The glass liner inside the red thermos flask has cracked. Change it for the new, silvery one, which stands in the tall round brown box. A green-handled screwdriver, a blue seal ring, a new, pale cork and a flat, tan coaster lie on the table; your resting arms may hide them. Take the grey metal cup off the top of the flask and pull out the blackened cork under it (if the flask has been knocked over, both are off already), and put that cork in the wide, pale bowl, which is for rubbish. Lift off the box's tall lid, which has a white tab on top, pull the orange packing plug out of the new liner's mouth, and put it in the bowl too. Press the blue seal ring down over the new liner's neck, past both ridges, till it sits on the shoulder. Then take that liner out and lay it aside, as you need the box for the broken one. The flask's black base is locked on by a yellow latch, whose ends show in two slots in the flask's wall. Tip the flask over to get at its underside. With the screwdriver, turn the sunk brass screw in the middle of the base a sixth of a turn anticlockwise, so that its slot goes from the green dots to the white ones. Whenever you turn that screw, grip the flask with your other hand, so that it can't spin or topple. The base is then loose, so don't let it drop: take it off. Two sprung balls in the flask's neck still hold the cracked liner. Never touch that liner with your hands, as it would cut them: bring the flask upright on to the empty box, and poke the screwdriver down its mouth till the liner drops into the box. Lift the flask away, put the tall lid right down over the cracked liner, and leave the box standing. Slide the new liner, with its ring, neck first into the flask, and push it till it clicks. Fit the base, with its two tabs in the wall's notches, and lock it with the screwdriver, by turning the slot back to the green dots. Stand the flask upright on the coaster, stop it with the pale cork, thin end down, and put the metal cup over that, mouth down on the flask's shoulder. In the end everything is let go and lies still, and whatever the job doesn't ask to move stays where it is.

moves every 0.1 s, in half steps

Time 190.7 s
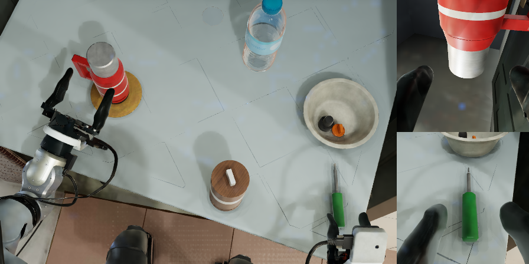C573 R565723282502542591600500498043e572665226 L457700335544475586411501545069e429685266

done
